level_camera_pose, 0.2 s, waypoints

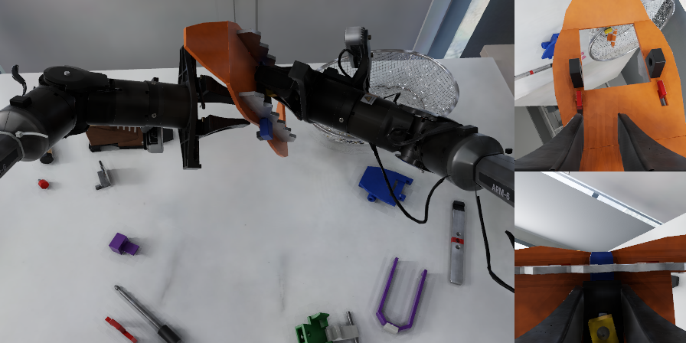R 15 414 430, -84 10 54, 32 89 34, 28. L -28 447 402, 88 40 25, -4 -46 89, 28. Camera 643, 0 83 56, 100 0 0
R504603357416510554532589534028 L493612350588540525496454589028

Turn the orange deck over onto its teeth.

R504594357416502554529585543000 L493612350588540525495454589028
